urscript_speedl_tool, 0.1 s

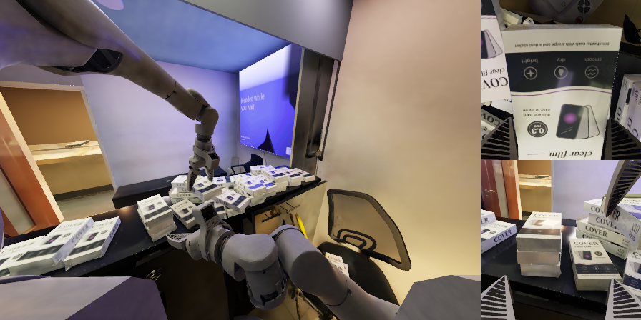R -191 367 378, -67 37 64, 69 0 72, 113. L -196 315 584, -21 96 18, -70 -1 -71, 104. Base. Camera 481, 0 31 95, 100 1 0

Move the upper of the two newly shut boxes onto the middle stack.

speedl(in_tool([0.000, 0.000, 0.000, 0.00, 0.00, 0.00]), a=5) # right
rq_move(13) # right
speedl(in_tool([-0.105, 0.207, 0.031, 0.00, 0.00, 0.00]), a=5) # left
rq_move(40) # left
set_base([0.000, 0.000, 0.00])
